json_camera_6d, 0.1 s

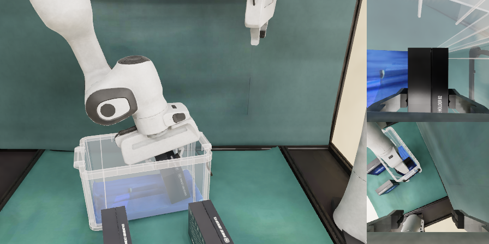R 188 -213 821, 1 91 43, 37 -40 84, 78. L -43 103 863, 24 85 46, 94 -33 12, 54. Camera 563, 0 -91 -42
{"right": {"position": [0.188, -0.213, 0.821], "rotation": [-0.929, -0.149, 0.339, 0.370, -0.398, 0.839], "gripper": 0.078}, "left": {"position": [-0.043, 0.103, 0.863], "rotation": [-0.259, -0.402, 0.878, 0.935, -0.331, 0.124], "gripper": 0.054}}

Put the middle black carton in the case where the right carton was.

{"right": {"position": [0.188, -0.213, 0.821], "rotation": [-0.929, -0.150, 0.340, 0.371, -0.398, 0.839], "gripper": 0.078}, "left": {"position": [-0.043, 0.103, 0.863], "rotation": [-0.258, -0.403, 0.878, 0.936, -0.331, 0.123], "gripper": 0.051}}
